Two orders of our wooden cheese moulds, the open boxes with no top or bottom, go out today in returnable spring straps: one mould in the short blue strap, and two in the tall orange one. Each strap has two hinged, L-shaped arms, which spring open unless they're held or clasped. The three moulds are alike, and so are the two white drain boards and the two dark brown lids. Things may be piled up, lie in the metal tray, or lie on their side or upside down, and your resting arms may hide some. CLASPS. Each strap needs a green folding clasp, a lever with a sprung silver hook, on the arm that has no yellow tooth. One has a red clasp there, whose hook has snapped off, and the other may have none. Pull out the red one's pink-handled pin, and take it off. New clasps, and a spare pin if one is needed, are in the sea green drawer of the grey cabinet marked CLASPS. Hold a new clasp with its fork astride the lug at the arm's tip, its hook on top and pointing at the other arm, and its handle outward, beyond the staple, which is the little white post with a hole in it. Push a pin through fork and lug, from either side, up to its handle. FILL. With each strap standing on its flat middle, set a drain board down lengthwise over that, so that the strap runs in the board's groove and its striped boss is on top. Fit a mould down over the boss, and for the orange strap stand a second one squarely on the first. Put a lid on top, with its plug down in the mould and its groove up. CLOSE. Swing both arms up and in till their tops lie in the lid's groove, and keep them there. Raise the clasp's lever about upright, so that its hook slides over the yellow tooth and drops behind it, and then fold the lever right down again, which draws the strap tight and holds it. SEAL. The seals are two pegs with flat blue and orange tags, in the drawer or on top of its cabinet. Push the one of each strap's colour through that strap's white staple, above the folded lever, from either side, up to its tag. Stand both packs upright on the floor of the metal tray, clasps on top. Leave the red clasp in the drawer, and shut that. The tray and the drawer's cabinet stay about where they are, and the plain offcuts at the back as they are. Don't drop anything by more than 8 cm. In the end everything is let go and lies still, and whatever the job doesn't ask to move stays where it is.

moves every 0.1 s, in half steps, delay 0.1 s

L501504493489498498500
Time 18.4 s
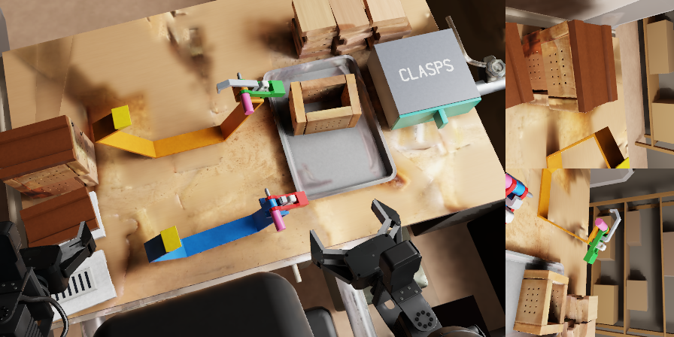C572 R537693297458528586590501543107e588649173 L422695290488558580599501514107e438688177

L502512483481496497500
L500494497489496498500
L495504485470494494500e361482560
L486514471450490492500e289444560
L484514453431486486500e229392557
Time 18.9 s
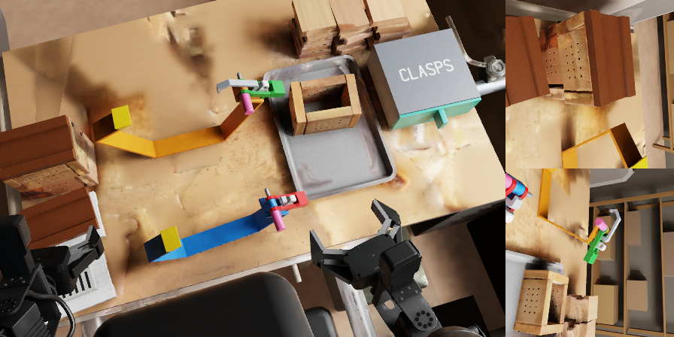C572 R537693297458528586590501543107e588649173 L427697290491567574599499514107e424684184

L474522428411480482500e185324565
L457540402390472481500e191280581
L439556383373468485500e221256595
L418562379377466496500e282274591
L400558390391464507500e345306575
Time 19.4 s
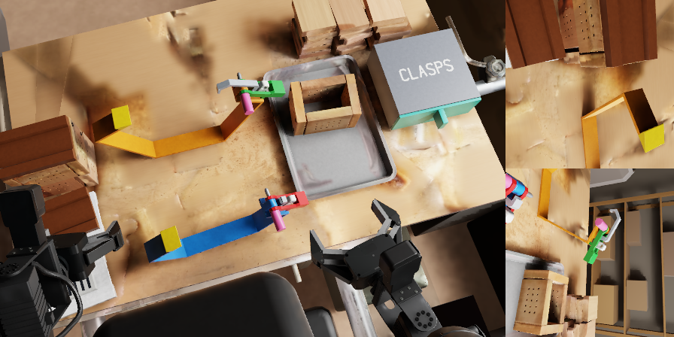C572 R537693297458528586590501543107e588649173 L436699285505588547598488513107e394669193

L404536424427470515500e411366544
L438508476474486514500e467440516
L487498499
hold
hold
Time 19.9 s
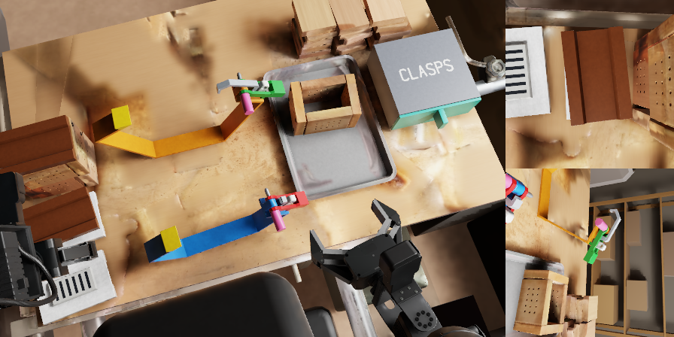C572 R537693297458528586590501543107e590651175 L423703275495598517596500528107e379649201

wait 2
R492498515498490496500 L500502500500514500500
R486496528497480492500 L500504497499528501500
R478484551498468485491e589542589 L499506499499538504500
R472484564496460480491e601554624 L500506500500544503500e490476529
R468476574498452479487 L500506500500550503500e489472533
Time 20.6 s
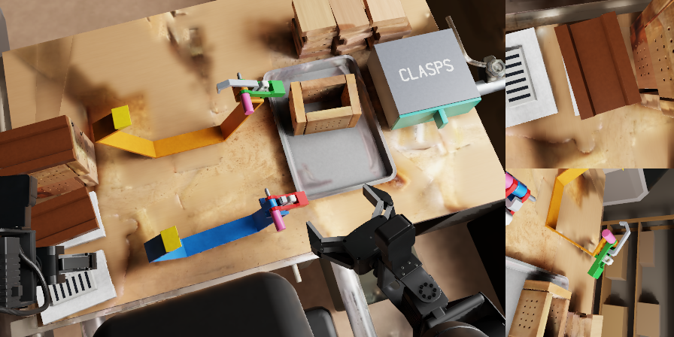C572 R531694306441539571576497565098e602657194 L424705274499599516600501497107e379649205

R470474578498452479492 L489504501500554508500
R470474584499452477489 L493506502500556506500
R470476584499454477492 L499506501499556504500
R472476585499454477488 L499506501500554506500e502494537
R470478581496452478492 L501508501502554504500e486450530
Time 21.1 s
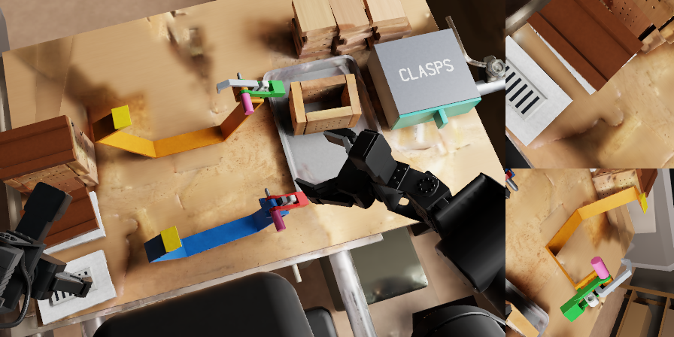C572 R524691321427554541544492590084e614663232 L423708272502599515588505453107e378646212

R471478582496454478489 L497502503500556506500
R471480582496454478493 L493500499502562507500e476424508
R471478582496454478489 L493500496500570508500e480426495
R470476584498454479492 L495500493499576507500e479426484
R467476581498456482489 L498500490498584509500e482428475
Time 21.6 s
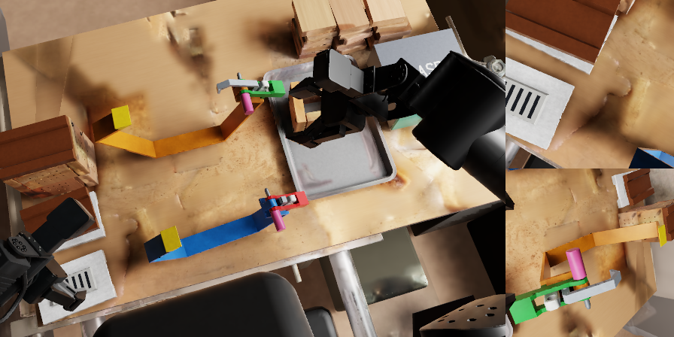C572 R517689340430572501496495600066e608653273 L422711273504599514562509422107e375634213

R467478575496460483493 L501498484496590507500e484434467
R469486555495470487495 L502500477495596509500e485444460
R469492543498478490500 L500502470493600510500e488456454
R476506521500488494500 L497506465491600513500e492470452
R476514508 L491510462492594515500e494482456
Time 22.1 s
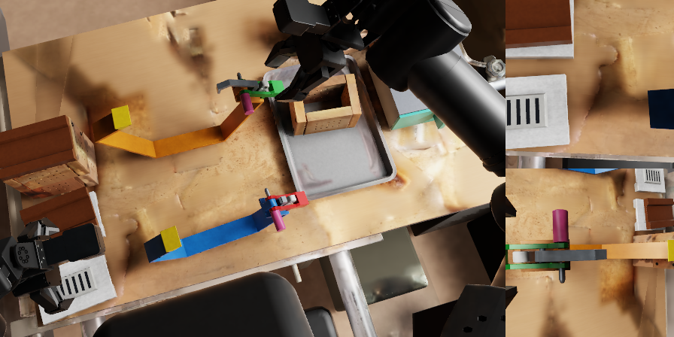C572 R511688350439578485475499597060e595651289 L424711274509599512516511402107e373627209

R487514499 L487516467492582515500e497490465
R494506497 L486516482495560509500
L493512496499554504500
L493510496497554506500
L494510495499554507500
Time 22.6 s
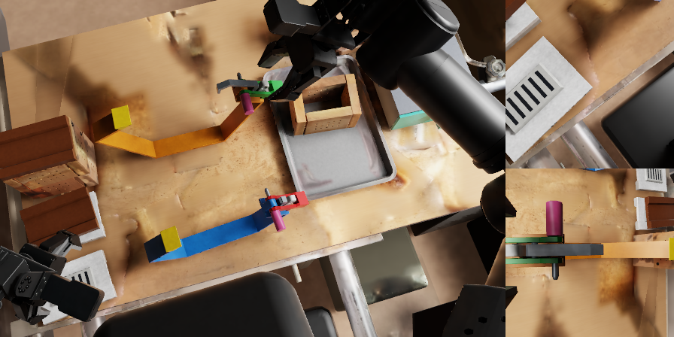C572 R509689350439578484475499597060e593651291 L422715268505600503454506412107e372625204

L494510497500554506500
L496510496499554504500
L496510499499554504500
L497508500499550504500
L497508500499544504500
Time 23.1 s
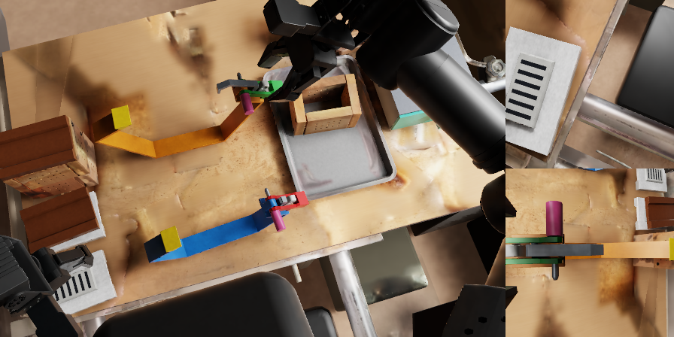C572 R509689350439578484475499597060e593651291 L421717267502600500417502444107e372624208

L499506501500536503500
L500504500500532503500
L500502500500518503500e502508507
Le500510500
hold
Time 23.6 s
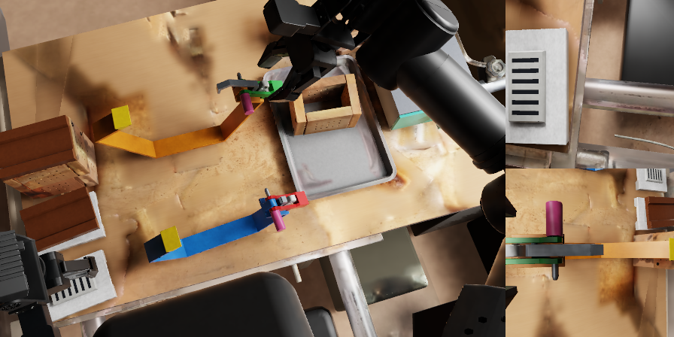C572 R509689350439578484475499597060e593652291 L421718267500600500407500463107e373624212

hold
hold
hold
R489516498
R478528494499498501500
R477532490
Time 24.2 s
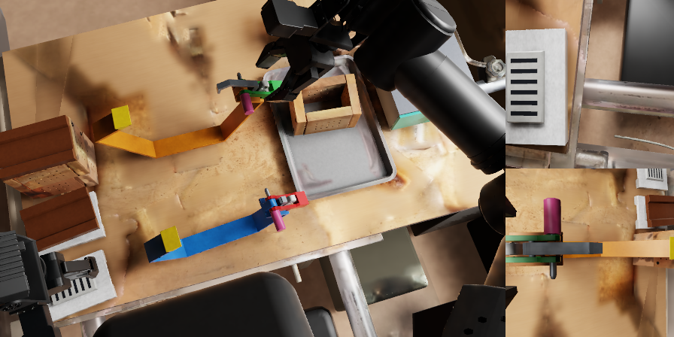C572 R507692350439577484474499597060e592652291 L421718267500600500407500463107e373625212

R486524495
R488518495
R490516496
R491516498
R493514499
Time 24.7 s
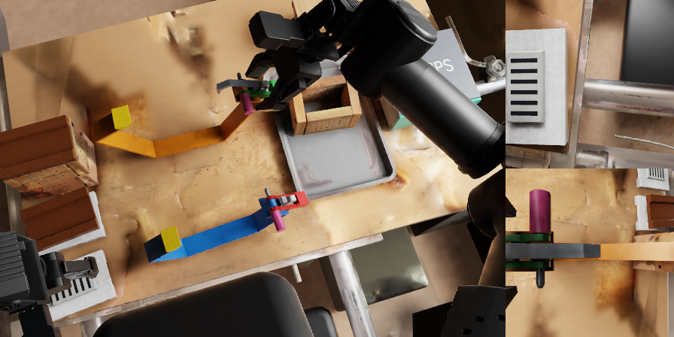C572 R503697349439577484474499596060e589655290 L421718267500600500407500463107e373625212

R491514498
R491514498
R493514496
R499508499499500499460
R500504500499500499460
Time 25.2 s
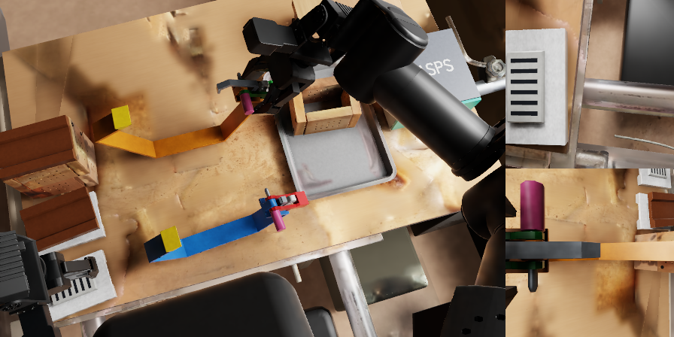C572 R501699348439577483473500596049e588656290 L421718267500600500407500463107e373625212

R501500501500500500460
R501500501500500500465
R501500501500500500465
R501500501500502500465
hold
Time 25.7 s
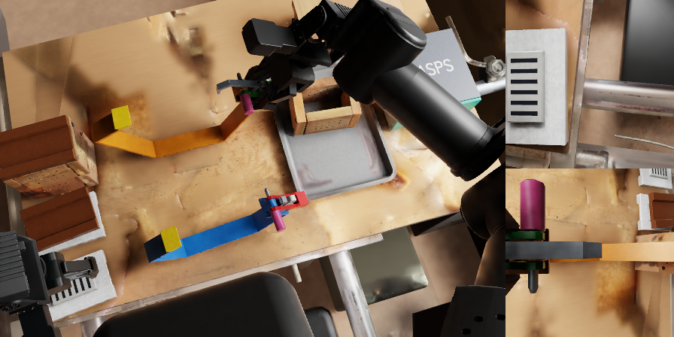C572 R501699348439577483474500596036e588656290 L421718267500600500407500463107e373625212

hold
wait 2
R505488486500496500490
R510476468500494500490
R516478447500488500490
R517488440500486500490
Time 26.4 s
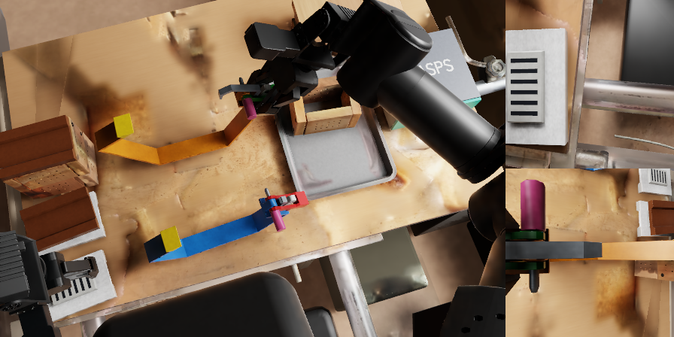C572 R504697342440578481470500595036e591656289 L421718267500600500407500463107e373625212

R512496454499490501490
R508496461500492503490
R510494463501492501490
R508496464500492500490
R507496471500492500490
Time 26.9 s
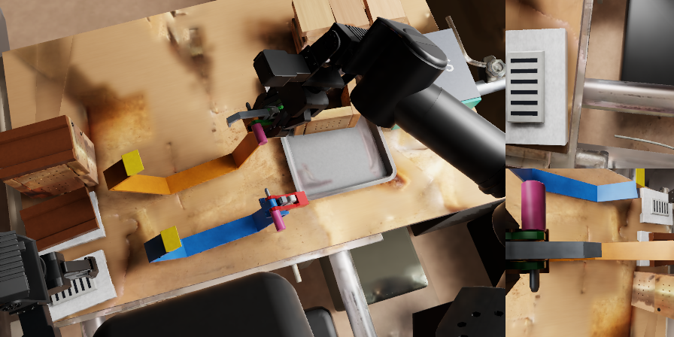C572 R507697331442578476463500593036e598655284 L421718267500600500407500463107e373625212

R506496476499494501490
R503500481
R501504487501496501490
R501508487
R504510487
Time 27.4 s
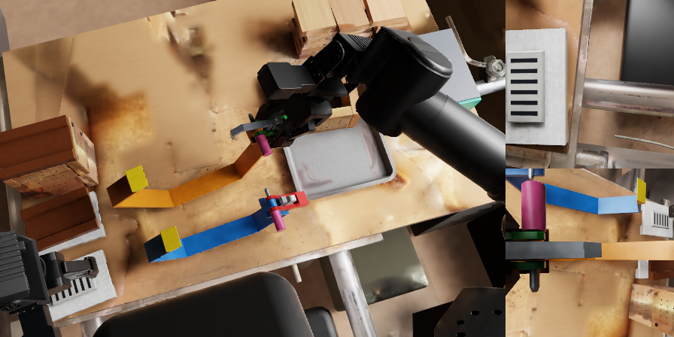C572 R508698328442578475460499592036e600655282 L421718267500600500407500463107e373625212

R504512487499496499490
R502508491
R500504494499498501523
R500504494497500500523
R501504496499500499520
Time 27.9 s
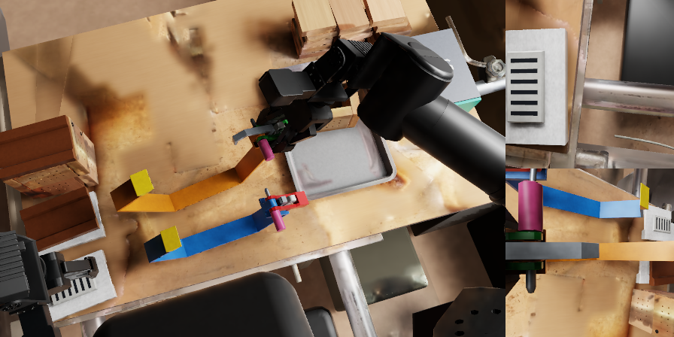C572 R508699327442577474459500591052e601655282 L421718267500600500407500463107e373625212

R500502497500500500506
hold
hold
hold
hold
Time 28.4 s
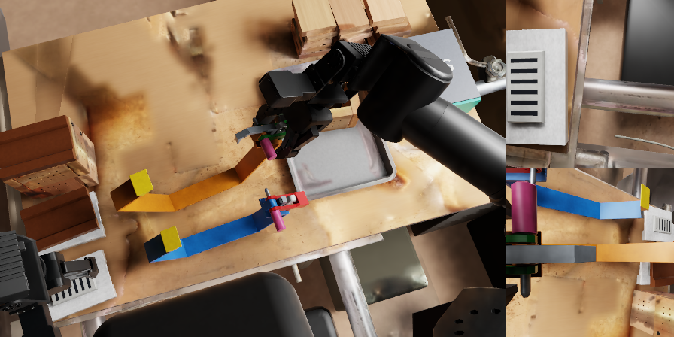C572 R508699326442577474459500591057e601656281 L421718267500600500407500463107e373625212

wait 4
L499522501
L499540501
L500544497
L501532496
L503524497
L503522500
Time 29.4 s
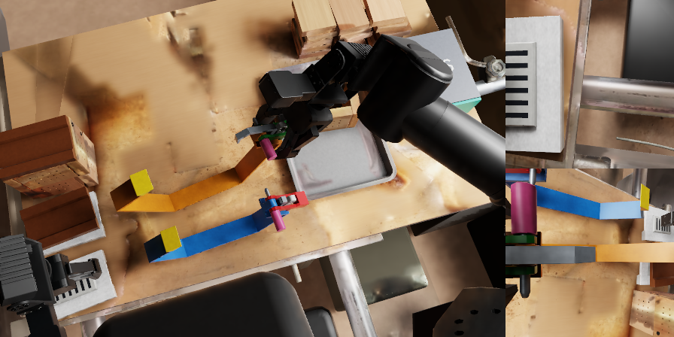C572 R508699326442577474459500591057e601656281 L420726267500600500407500463107e373627214

L503520500
L503518500
L504516498
L503516497
L501514499
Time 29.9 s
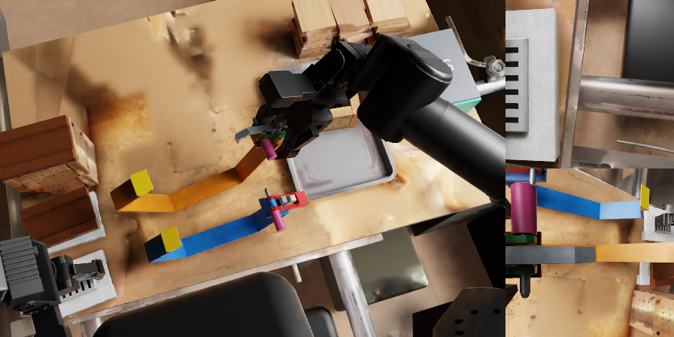C572 R508699326442577474459500591057e601656281 L420730267500600500407500463107e374629216

L503512500
L503506500499500499460
L503504500499500499460
L503502500499500499460
L501502499500500500460
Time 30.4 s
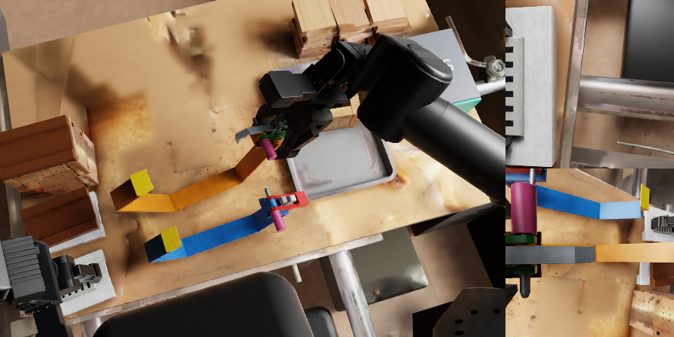C572 R508699326442577474459500591057e601656281 L420732267500600500407500463083e374629217

L503502497500500500460
L503502497500500500460
L503502497
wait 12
Le501476517
Le502454537
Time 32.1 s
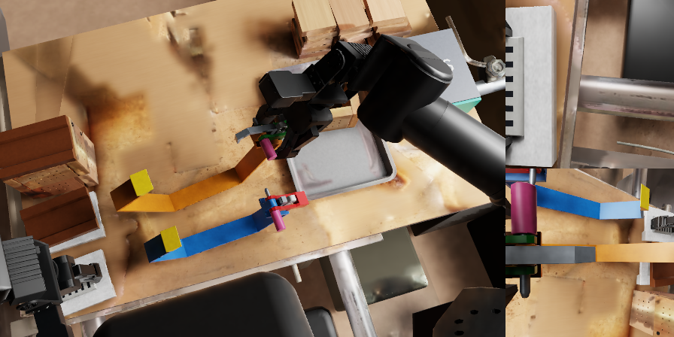C572 R508699326442577474459500591057e601656281 L420732268500600500407500462083e375625220

Le506442546
Le511442550
Le515442552
Le519446550
Le516462536
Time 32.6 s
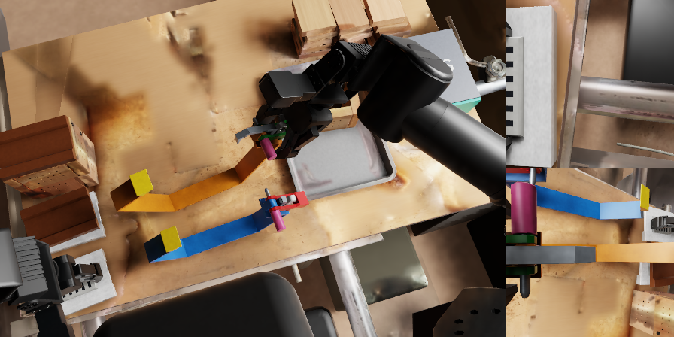C572 R508699326442577474459500591057e601656281 L420732268500600500407500462083e376616228

L498502496
L498502496
L500502497
L500502497
L500502497
L498502496
L498502496
L500502497
L500502497
L498502496
L498502496
L500502497
L500502497
R513484506 L498486496
R525468512 L498470496
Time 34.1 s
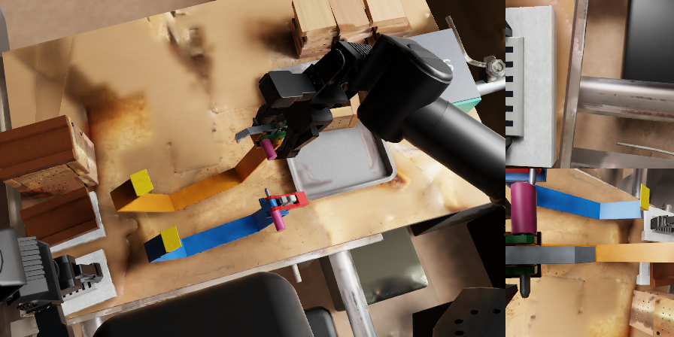C572 R510697327442577474459501591057e602654281 L420730267500600499407500463083e377610229

R535452521 L507440504503496497490
R539444522 L515418511504490496490
R541462532504504490500 L526396516507482495490
R540482536506508481500 L535380521511476494490
R542510546511512470520 L544374532514476494490
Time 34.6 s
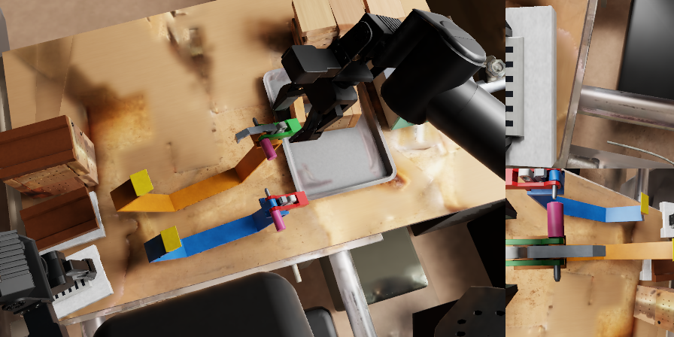C572 R519689332447581476462502592057e604650283 L425711267503600501412503452083e375605222

R548528557514514461520 L547376540514478494490
R550542561513516455517 L554392554510488495490
R550550567513518453507 L558408567507494495490
R548552566513516453520 L548434566504502498490
R545550563513516455518 L540456560
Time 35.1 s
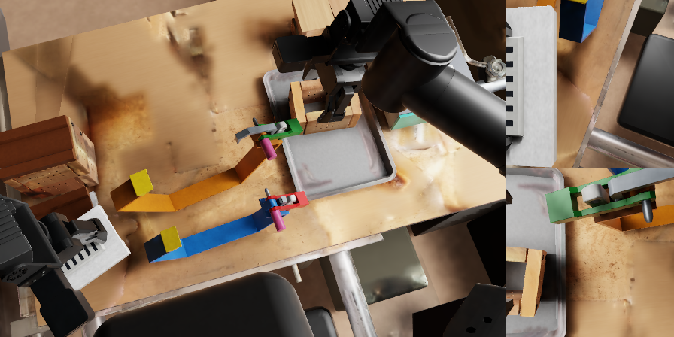C572 R533701349482598494477501597085e599646289 L438687280507599507419510442083e378597223

R533538547510512468520 L541468562499506501490
R523528531507508477511e474482525 L547468567497508500490
R512512519504504487506e487480518 L557466586497510500490
R502500507 L563464600499510501490
R497496503 L566466609500508503490
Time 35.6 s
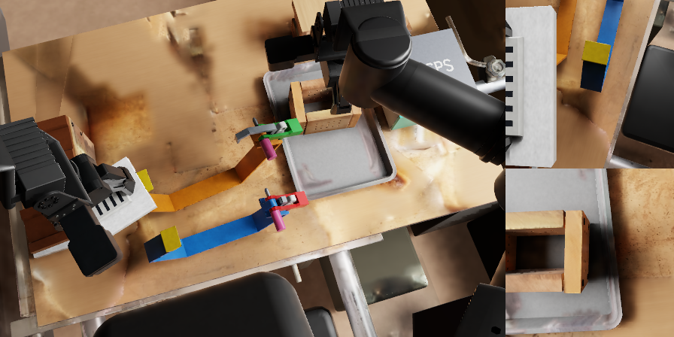C572 R539707357500600501484499599105e593644294 L451677301507600504415508447083e392590244

L565470610499508501490
L565474610497508503490
L565474613499508504490
Re502486504 L563486600499508504490
Re503484506 L558498591500506503490
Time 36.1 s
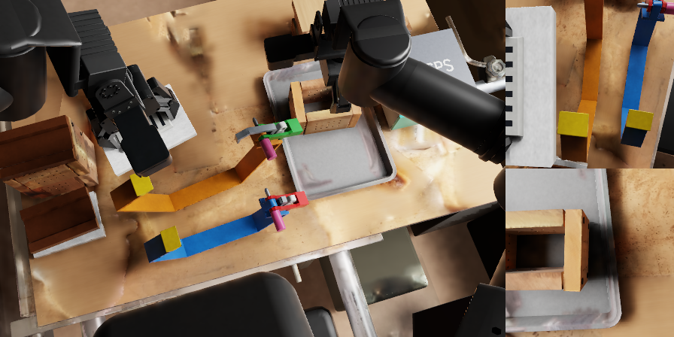C572 R538707356500600500484500599105e593644295 L466672328504600502412505453083e412593264

R504496504 L547524561499504501490
L537540539499504501490
L525572512497504503490
L521594495497504503490e511566518
L513616477e496574513
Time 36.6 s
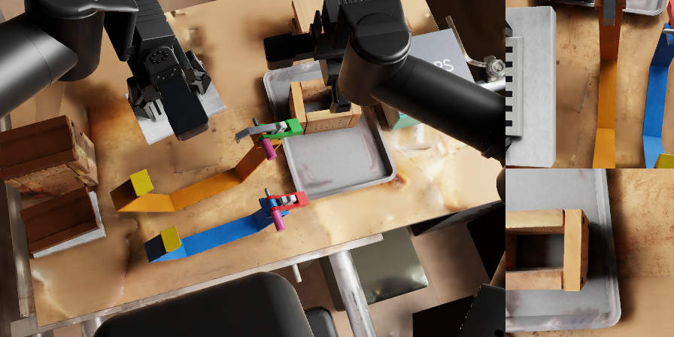C572 R539707356500600500484500599105e593642295 L472687335501600502410502456083e423604272

L515626465496504499490
L509628460496504502490
Re502486504 L508628461
Re502486504 L510614466496504502490e504576501
L507600469e504576498
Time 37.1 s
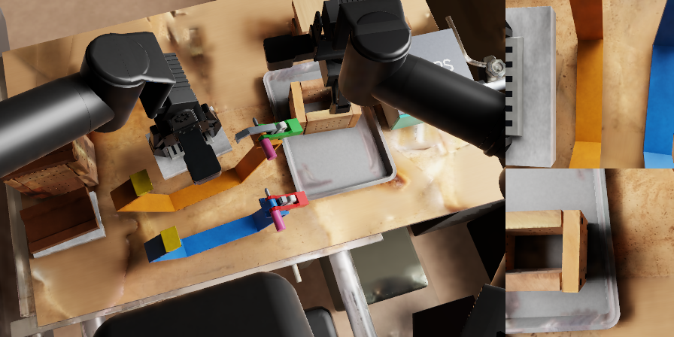C572 R539707357500600501484499599105e593641295 L473715328499600501409500459083e424618274

L510568480
R500504497 L507544490
L504518498
L501506499e499514499
Le497510497
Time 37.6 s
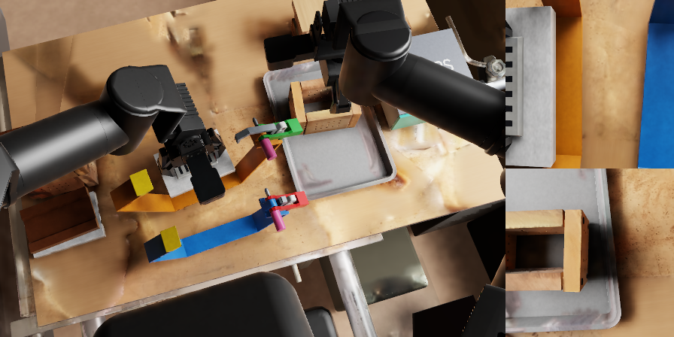C572 R539707356500600500484500599105e593641296 L474725326500600499409500459083e425627274

hold
hold
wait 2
Le515474508
Le526456513
L495498506
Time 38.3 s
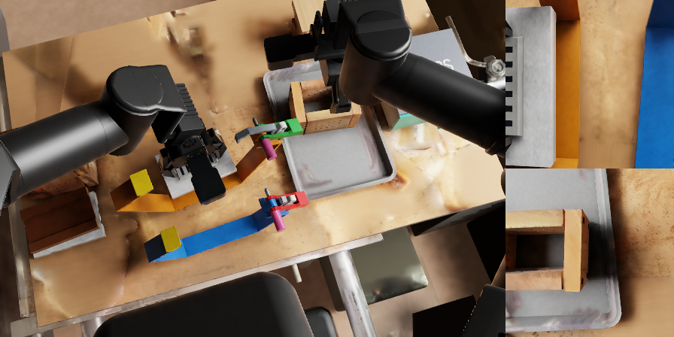C572 R539707357500600501484499599105e593640296 L475725326500600499409500459083e426626274

L497500503
hold
hold
hold
hold
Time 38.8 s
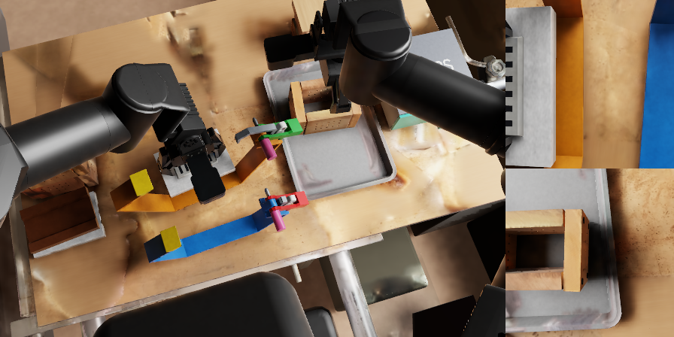C572 R539707357500600501484499599105e593640296 L474725326500600499409500459083e427623275

hold
hold
hold
hold
L510504477
L519508458
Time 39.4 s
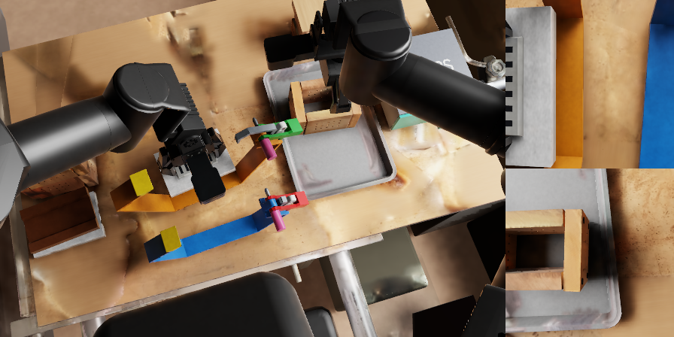C572 R539707357500600501484499599105e593640296 L475725325500600500409500458083e427623275

L515508460
L508508470501502501490e473522489
L506508476e471530487
L515512468
L512508475
